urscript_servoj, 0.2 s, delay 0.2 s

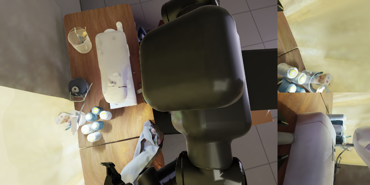R joints 40 -16 29 -66 10 -54 -17, 137 -88 18, 89 41 -21, 42 -91 1, 51. L joints 23 8 23 -152 -18 71 -54, 363 326 270, 79 -22 -58, -27 -96 0, 107. Camera 169 74 942, -1 -15 -99, -100 5 0
servoj([0.7021, -0.2796, 0.5096, -1.1497, 0.1807, -0.9421, -0.2993]) # right
rq_move(134) # right
servoj([0.4073, 0.1378, 0.4075, -2.6507, -0.3155, 1.2361, -0.9426]) # left
rq_move(0) # left

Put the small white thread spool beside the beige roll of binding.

servoj([0.7015, -0.2772, 0.5117, -1.1476, 0.1815, -0.9435, -0.2999]) # right
rq_move(228) # right
